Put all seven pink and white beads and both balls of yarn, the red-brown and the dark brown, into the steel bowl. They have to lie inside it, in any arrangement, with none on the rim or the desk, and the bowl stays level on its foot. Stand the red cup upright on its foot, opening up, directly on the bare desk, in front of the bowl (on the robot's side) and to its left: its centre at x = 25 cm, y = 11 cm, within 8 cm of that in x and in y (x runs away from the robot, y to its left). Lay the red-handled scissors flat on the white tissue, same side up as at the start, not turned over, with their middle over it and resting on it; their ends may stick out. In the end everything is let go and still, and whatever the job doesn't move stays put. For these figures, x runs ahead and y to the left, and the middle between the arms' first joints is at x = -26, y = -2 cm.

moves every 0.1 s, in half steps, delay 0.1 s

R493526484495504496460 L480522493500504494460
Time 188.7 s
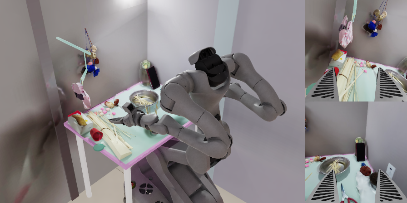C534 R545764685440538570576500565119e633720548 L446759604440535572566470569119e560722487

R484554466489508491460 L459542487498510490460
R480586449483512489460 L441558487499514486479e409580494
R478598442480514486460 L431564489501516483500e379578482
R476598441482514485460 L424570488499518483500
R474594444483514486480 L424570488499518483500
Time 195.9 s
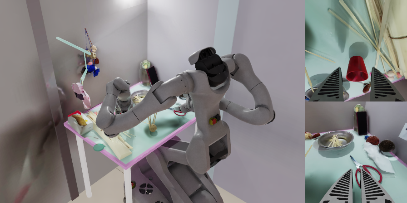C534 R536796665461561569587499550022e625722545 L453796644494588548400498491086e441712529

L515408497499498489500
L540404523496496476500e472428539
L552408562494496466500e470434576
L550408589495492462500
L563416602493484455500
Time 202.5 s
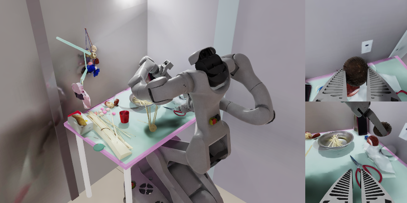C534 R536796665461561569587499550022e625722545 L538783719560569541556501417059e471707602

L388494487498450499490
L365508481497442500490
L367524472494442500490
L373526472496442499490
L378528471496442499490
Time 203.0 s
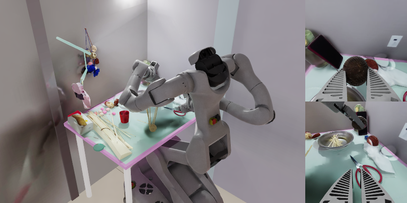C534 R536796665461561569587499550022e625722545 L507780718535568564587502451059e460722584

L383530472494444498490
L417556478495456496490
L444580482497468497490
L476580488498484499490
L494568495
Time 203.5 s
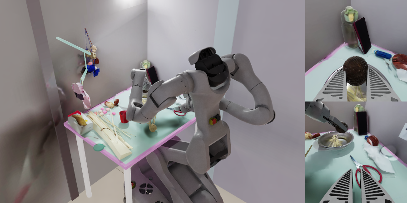C534 R536796665461561569587499550022e625722545 L482791714508569572599500488059e466738574

L498540496500500500528
L495516496499500502528
L497506497499500502520
L497504497
L497504497
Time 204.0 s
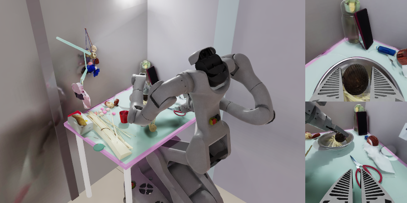C534 R536796665461561569587499550022e625722545 L482797714508569572599500489085e468740572

L497504497
L497502497
L498502499
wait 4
L497474482
L495448465
L522436461501504498510
L552440463500508497510
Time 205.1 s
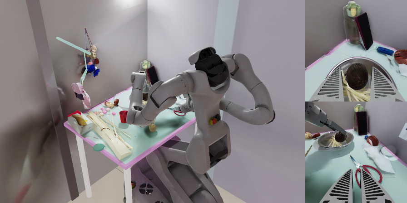C534 R536796665461561569587499550022e625722545 L482791710507569572599501489088e467741571

L588470488500514497506
L612498513501516498500
L623508522501518498500
L617508525501518498500e518488538
L613506527501516498500e515484541
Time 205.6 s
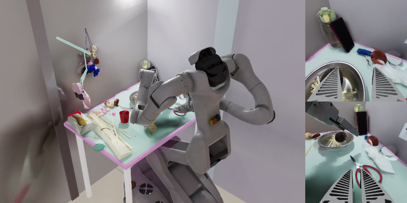C534 R536796665461561569587499550022e625722545 L506788708517570570597500476094e471742574

L606502526501516498500
L590500520501514498500
L574498518501512498500
L542496512501506498500
L515494507
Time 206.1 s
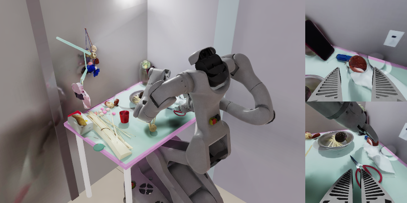C534 R536796665461561569587499550022e625722545 L527791713524570567594500465094e475739582

L503494503
L502496504
L502496504
L500496503
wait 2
L500516506
L501532511
L506536515
L507528516
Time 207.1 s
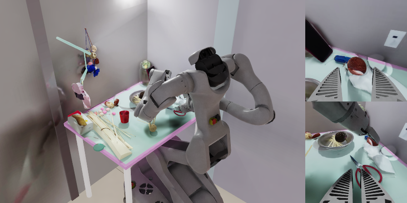C534 R536796665461561569587499550022e625722545 L528794715525569568594500465094e476738584

L514528527
L517536535
L516530531
L512522523
L509510511500500500460
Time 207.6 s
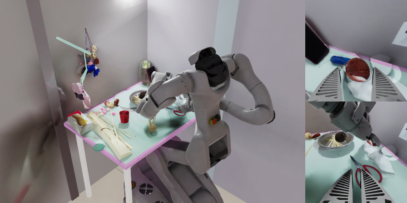C534 R536796665461561569587499550022e625722545 L530802722525570568594500466094e479736588

L506502502500502500460
L503502500500502500469e493494502
L501502498500500500483
L501502498500500500483
L504502498498500499483
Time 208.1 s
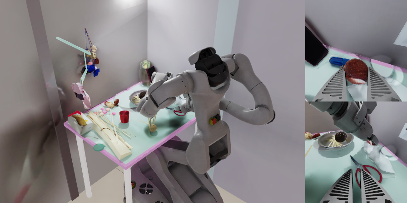C534 R536796665461561569587499550022e625722545 L531802723524569568594501465062e480735589

L504502498
hold
hold
hold
hold
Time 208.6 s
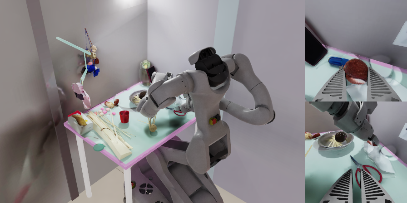C534 R536796665461561569587499550022e625722545 L531802723525569567594500465062e479735589

L497468495
L495434491
L467420475502496501490
L442424457502492501490
L417460441500486500490
L405488433500484500490
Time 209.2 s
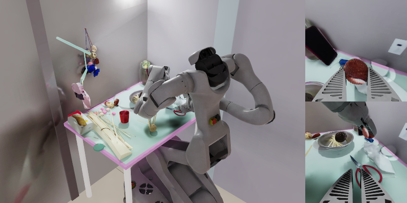C534 R536796665461561569587499550022e625722545 L523786717522569569595500470062e475736584

L399504428497484500490
L399506428497484500490e462522424
L399506428499484502490e455510420
L392504430499482502490
L411534444499486502490
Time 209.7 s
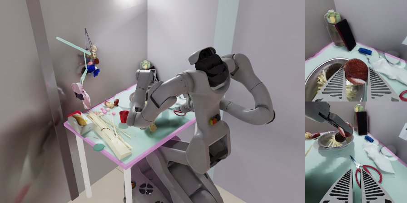C534 R536796665461561569587499550022e625722545 L495784699511569572599499485062e466742566

L435566459499490502490
L472570477
L488562490
L497534497500500500525e486490488
L496512499502500501525e487490494
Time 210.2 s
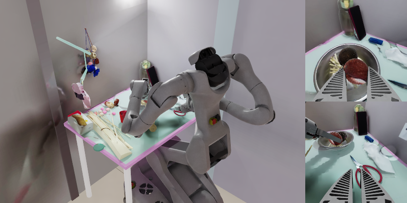C534 R536796665461561569587499550022e625722545 L488797694508570571599499489065e462743555

L490498502502498501519
L496500502
hold
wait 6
L497472482
L495444465
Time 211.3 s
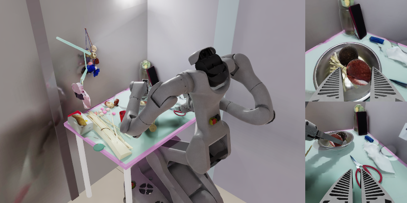C534 R536796665461561569587499550022e625722545 L486795693507569572600500490085e458739554

L477434447494514508460
L459436437487524515460e418414486
L412452447483538530461e376332498
L378474458478550539486
L343474470478552542494
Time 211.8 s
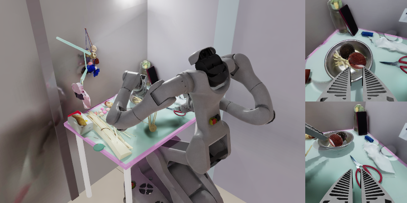C534 R536796665461561569587499550022e625722545 L479788677516580557592509461027e444718553

L342470477481554541500e449312523
L347480477481558539500e475354526
L355488477480560536500
L373500480483558530500
L392514480481558526500
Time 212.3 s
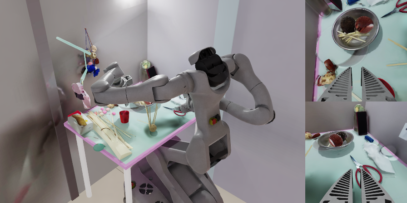C534 R536796665461561569587499550022e625722545 L449791668513593534560520422027e435687560

L416520482483548520500
L438516487487538515500
L468510491492520509500
L491500498499506504500
hold
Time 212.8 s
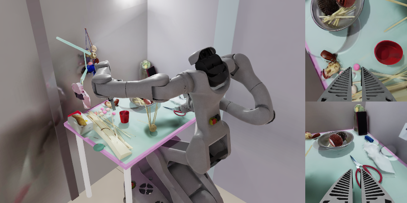C534 R536796665461561569587499550022e625722545 L433795664509598520529516406027e437682569

L496500499
L494500500
L496500499
hold
hold
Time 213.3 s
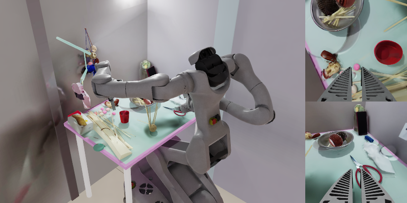C534 R536796665461561569587499550022e624722545 L433795664508598520529516406027e437683569

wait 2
R493526512500508500500 L499520502
R486552523500516500500 L499540504
R485548521500512503500 L506546505
R489536517e496534523 L509540505
R495524512e514530524 L509532505
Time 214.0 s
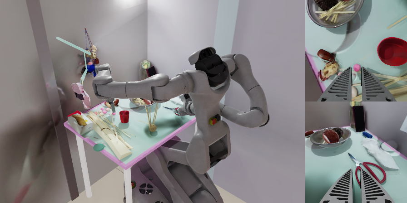C534 R534805668466561571590500543022e619726546 L432802666508598520530517406027e438685571

R494512510 L507528504e509502521
R496508507 L505522504e507496519
R498508506 L505506509
R499504504500500500478 L506500508501500498481
R500502503500500500478e509508508 L506502502500500497481
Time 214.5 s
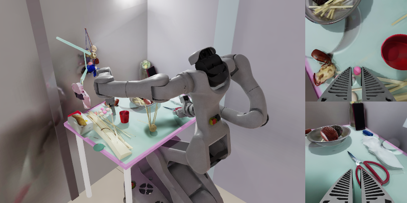C534 R534808670465561572590500544006e620730549 L432807666507598520529517406017e439686574

R500502500500500500495e509506508 L507500501500500497491
R500502500500498500495 L508500499500500497491
R500502500500500500495 L508500499500500497491
L508500499
L506502500
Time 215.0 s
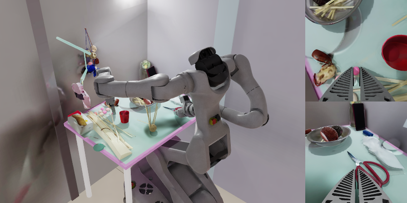C534 R534808670465561571590500544006e621731550 L433807666508598520529517406017e439686574

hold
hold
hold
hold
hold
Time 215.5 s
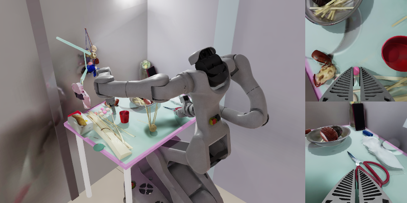C534 R534808670465561572590500544006e621731550 L433807666508598520530517406017e439686574

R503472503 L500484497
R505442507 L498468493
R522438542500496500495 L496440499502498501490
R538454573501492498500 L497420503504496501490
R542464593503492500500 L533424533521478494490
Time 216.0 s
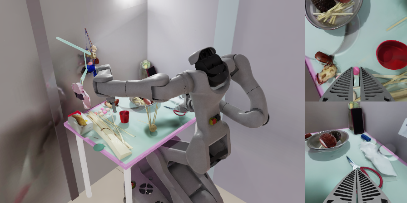C534 R537800675465561570589500545000e621732551 L434800665509598519530516406017e438683571

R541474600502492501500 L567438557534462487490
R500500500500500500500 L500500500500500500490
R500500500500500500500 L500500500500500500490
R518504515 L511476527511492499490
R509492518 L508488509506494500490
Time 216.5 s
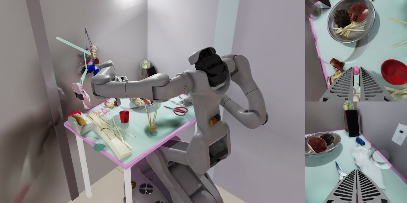C534 R543798686463562569588499548000e620738557 L442790672511594532541525412017e436681565

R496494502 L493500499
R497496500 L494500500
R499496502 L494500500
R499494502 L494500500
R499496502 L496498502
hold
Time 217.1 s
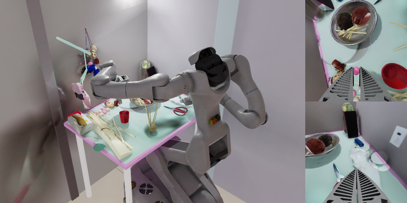C534 R544797687463562569588499548000e620738557 L443790673511594534542526413017e436682564

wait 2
R489496475500502500522 L538492529515476494490
R476494451502506501522 L580486557527452489490
R471490432502508501517 L601506554519448490490
R472494422500508500500 L607524550508454491490
R477496434500508500500 L601548548502466491490
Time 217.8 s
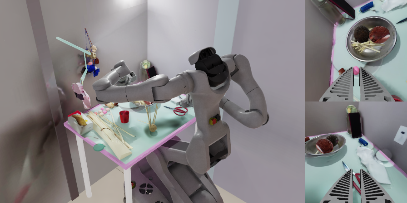C534 R537795677464561571589500545021e621733552 L455786685502586550568536436016e437689565

R481498448 L589570540498474493490
R492500472e514488496 L555578525497486495490
R502500491 L534576513498496496490
L509542508498500499516
L506514502500500500516
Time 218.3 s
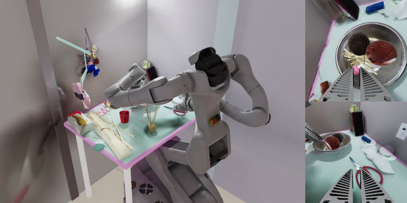C534 R534795668466561572590500543021e623728548 L469801693497587550579533448017e445705577

L502496504503500500513
L500496503
L497498503
L500496506
L499498504
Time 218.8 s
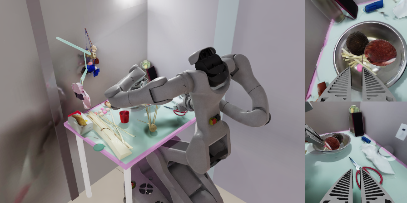C534 R534795668466561572591500543021e623728549 L469802693497586550579533448030e445706577

hold
hold
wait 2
R498532506 L497466485497502500500
R494562510500502500500 L493432471
R493558512 L447426458489506509500
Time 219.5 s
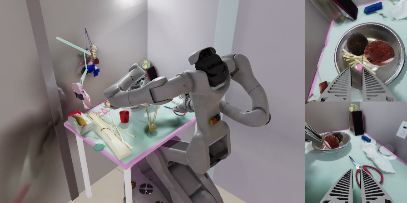C534 R534799668467561572591500542021e623728549 L469797692498587550579533447030e444703576

R491540514 L407442446482510516500
R495524512 L374444452479512519500
R495516509 L367448459479512519500
R496512507e505514512 L363464461479514516500
R496510507e507514514 L366478461480516512500
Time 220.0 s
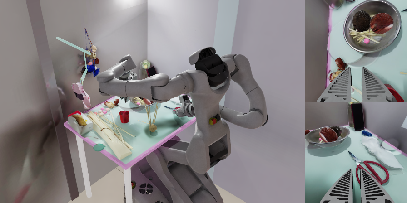C534 R533808670467561572591500542021e621732551 L443788676491595531567528431030e440681575

R499506507503500500479 L372496460479516509500
R502506504501500498479 L380508459481514507500
R500504500500500500494 L420528477486510504500
R500504500500500500495 L456544497493506502500
R500504500500498500495 L487536500
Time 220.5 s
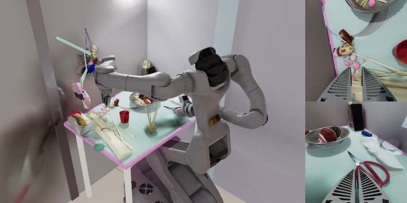C534 R533808671467560573591500541006e621733552 L419792668489598519558522422030e441673576

R500504500 L500516497
R502504501
R503504500
R503504500
R503504500
R503504500
R503504500
R503504500
R503504500
R503504500
R503504500
R503504500
R503502500498500499514 L496528505
R503498500498500499511 L492554509
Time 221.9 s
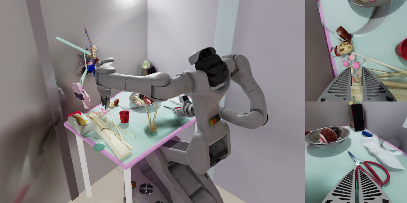C534 R533808671466560573591500542006e622733552 L418796668489598518557521421030e442676578

R504486498498500499513 L498560506
R505474497500502500505 L500550506
R510464501501490498507 L502532504
R518458507500480497506 L502520504
R522470511500460497524 L500508503501500498478
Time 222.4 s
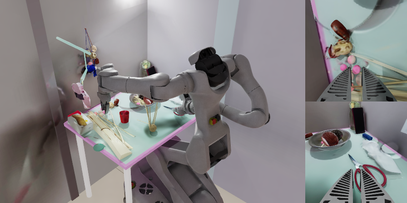C534 R534802671463560571589500546022e626732554 L416806670489598517557521421030e444682582

R521486512500446500522 L502502501501500498478
R519494508501442498512 L502500501500500500488
R518498507500444497500 L504500501500500500488
R512498505501456498500 L503500500500500500488
R509500505501466498500
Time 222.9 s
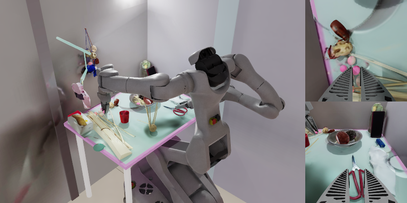C534 R539798676437560548561500580044e645733569 L417807670489598518557521421021e444683583

R504502501500482500500
hold
R497498500
hold
hold
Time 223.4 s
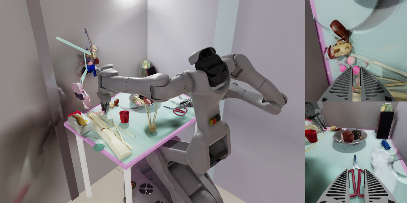C534 R540799676432560541551500586044e650733575 L417807670489598518557521421021e444682582

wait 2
R495516503 L503466497
R491532505 L505434494
R494532508 L534424518507508501490
R495526509 L566434540512518502490
R496518507 L590460555515526504490
R498514509 L598480564518530507490
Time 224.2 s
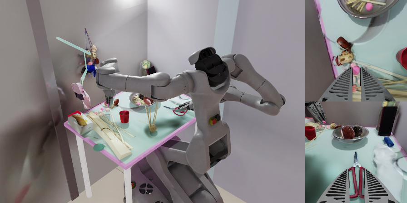C534 R538805676431560541551500586044e649735576 L426794675489597524550526417021e442677578

R498510506 L604492566517530504490e500522503
R499508504 L608494564516530503490e505528509
R499504504501500498460 L612502560516530503490
R500502503501500498460 L615500562517532504490
R502502501501500498474 L608506564515530504490
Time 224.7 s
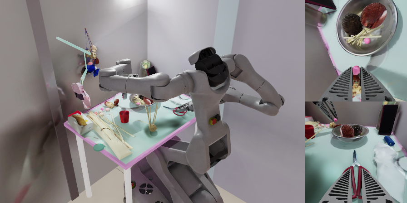C534 R538807677431560541551500586027e648736577 L451791692493591542526542413021e442680580

R502502501501500498474 L605514562515530504490
R502502501500500500474 L569538542509520502490
L536556522503510500490
L514540509500502500515e509534511
L508518499498502499515e503520503
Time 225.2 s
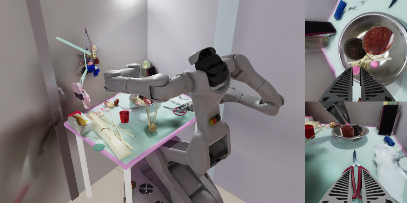C534 R538807677431560541551500586027e648736577 L467797703498586551510551414022e447686586

L504508495498500499512
L501504496
L500504497
hold
hold
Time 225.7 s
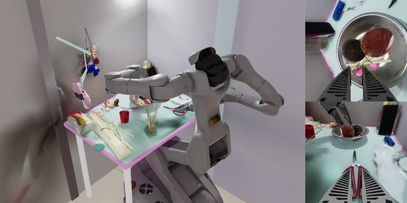C534 R538807677431560541551500586027e649736577 L468798703499586550510550414034e446687586

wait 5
R502476501 L499472486
R502452501 L495444472497500500500
R507442519500504500490 L449452458492490501494
R519448539500510500490 L413472451486482498494
R529466571500518500490 L396494444481478497500
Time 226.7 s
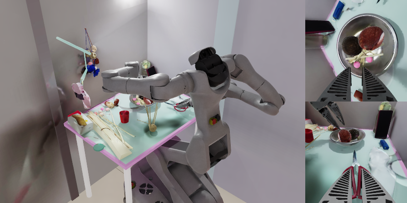C534 R540799681433561543553499585027e648737578 L463792696497589546513546412030e444683582

R537480596499522502490 L392502449480478499500
R528512578500518503490 L393508447480480499500e493498486
R516540550502512501490 L395508448483480499500e495502491
R505540522 L399514446483480499500
R497528510 L402512446480480499500
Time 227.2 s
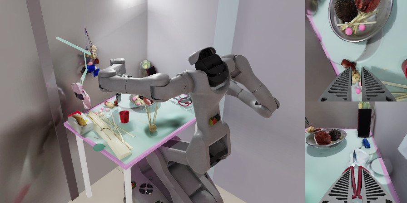C534 R548803697440561551565500576027e642743581 L436794682491595529529530409028e442680579

R493512502502500501517 L423504461486484498500
R493500502502500501517 L442502472488488498500
R494494500502498501516 L473502485494494498500
R494494500 L496498499
R496494502 L506498502
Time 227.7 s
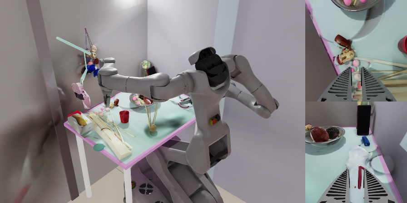C534 R548806698440561552565500576042e642744581 L420796674488598517539521410028e443680582

R497494500 L503498503
R497496500 L503498503
R497496500
hold
hold
hold
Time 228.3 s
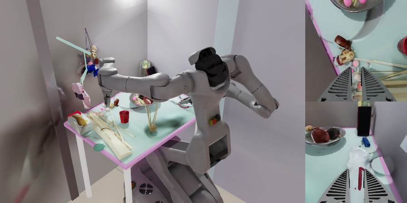C534 R548805698439560552564500576042e642744581 L420795674489598518539520410028e444680582

hold
R502476494 L496520505
R505452491 L491542508
R507444470 L496550505
R510442456 L499542502
R512454455 L499534502
R512468461 L496532502
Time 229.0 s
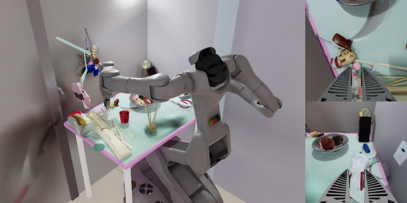C534 R549790692439560552564499577042e644740578 L419804676490598518540521411028e446684585

R509488476 L497524500
R506502490 L498518499
R504506495 L497510497499500502480
R503504497 L497506497499500502480
R503504497 L495504496499500502489
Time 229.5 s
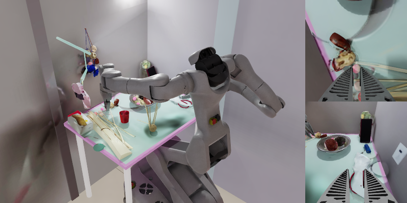C534 R550788689439560552564499577042e645738574 L419807677490598518540521411020e447686587

R503504497 L495504496499500502489
R501504498 L498506496499502502489
L498506496
L498504496
L498504496
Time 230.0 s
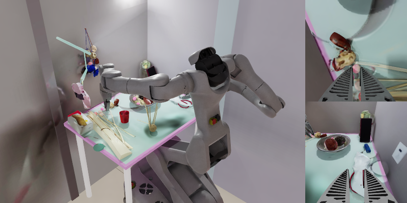C534 R550789689439560552564499577042e645737574 L419807677490598518539521410020e447686587

L498504496
L498504496
L498504496
L498504496
L500504497
L500504497
L498504496
L498504496
L498504496
L500504497
L501486493
L503468490
L510438498502500501490
L516418506504502501490
L558436530513512500490
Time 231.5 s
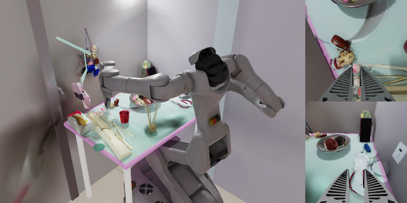C534 R550789689439560552564499577042e645738574 L421800676489598518538521410020e445683584

L596462554520520501490
L613482561522524502490
L615486562522526502490
L616488561522526502490
L618488562522526502490
